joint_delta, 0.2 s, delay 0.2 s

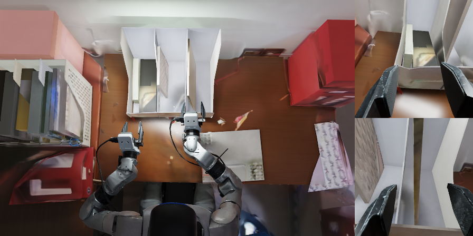R joints -39 -17 37 -4 38 27 -50, 409 -57 136, 98 -2 -20, 1 -99 13, 57. L joints -8 52 -14 -41 -65 22 47, 327 161 153, 97 -2 -25, 0 -99 11, 45. Camera 159 -3 1176, 19 0 -98, 1 -100 0

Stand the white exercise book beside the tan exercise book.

R537484507380506534442501 L500500500500500500500501
